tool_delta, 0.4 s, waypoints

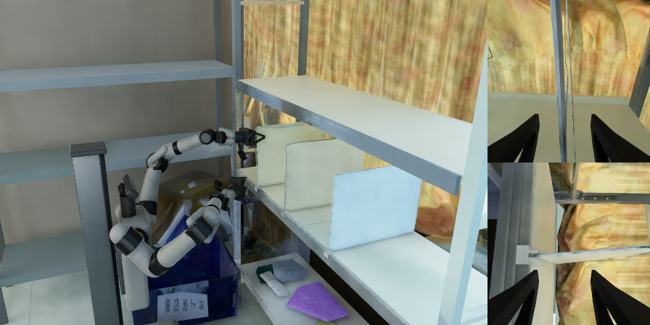R 4 802 1921, 50 0 87, 0 -100 0, 45. L 79 600 2005, 92 6 39, -39 4 92, 46. Base. Camera 855, 0 34 94, 100 0 0

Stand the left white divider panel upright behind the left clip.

R500500499500501500502 L499502461501499500502 B500500501
